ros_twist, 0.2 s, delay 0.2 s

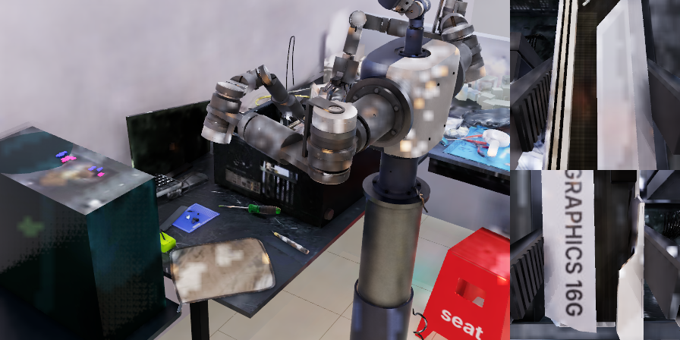R 438 -404 273, 2 38 -92, 100 -5 0, 52. L 448 -229 276, -4 -66 -75, -100 5 0, 52. Camera -625 1514 1222, 52 -71 -48, -81 -59 0

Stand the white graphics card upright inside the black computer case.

right_twist: {linear: {x: 0.000, y: 0.000, z: -0.058}, angular: {x: 0.00, y: 0.00, z: 0.00}}
right_gripper: {position: 0.035}
left_twist: {linear: {x: 0.003, y: -0.001, z: -0.059}, angular: {x: 0.00, y: 0.00, z: 0.00}}
left_gripper: {position: 0.035}
